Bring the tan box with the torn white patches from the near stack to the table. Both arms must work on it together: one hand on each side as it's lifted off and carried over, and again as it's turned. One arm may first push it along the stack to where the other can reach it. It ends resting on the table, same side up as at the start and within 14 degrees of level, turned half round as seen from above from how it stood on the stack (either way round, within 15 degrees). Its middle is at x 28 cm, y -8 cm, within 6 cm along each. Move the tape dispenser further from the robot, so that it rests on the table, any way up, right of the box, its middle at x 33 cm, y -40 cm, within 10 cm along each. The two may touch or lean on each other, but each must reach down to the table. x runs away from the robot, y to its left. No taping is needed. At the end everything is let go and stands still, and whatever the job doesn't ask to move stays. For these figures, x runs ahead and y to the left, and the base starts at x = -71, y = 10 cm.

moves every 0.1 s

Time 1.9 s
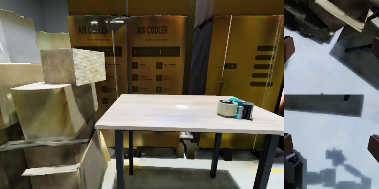C513 R619565311502595533600498502075e690510247 L382565335500581559580464549075e318554309 E500513

R491486517507501504500 L512488505501496497500
R481472535513503509500 L524475510501491493500
R479469538514503510500 L527471511501490493500
R480469538514502509500 L528471511502491493500
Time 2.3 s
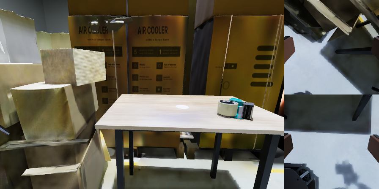C513 R612553325491586550599510499075e689509248 L391555339500580560569456558075e327544314 E500513

R480469538514501510500 L528472511502491493500
R480470538513501510500 L527472511501490493500
R480470538511501510500 L528471511501491493500
R479469537510500510500 L528472511502491493500
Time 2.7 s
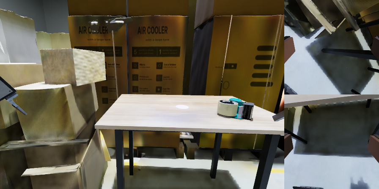C513 R602539343479572566597526502075e687507252 L403543344500579562553448567075e339532318 E500513

R479470537509499510500 L527472511502490493500
R480470538508499510500 L527472510501491493500
R480470538506499510500 L528472510501491493500
R479470537505498509500 L528472511501490493500
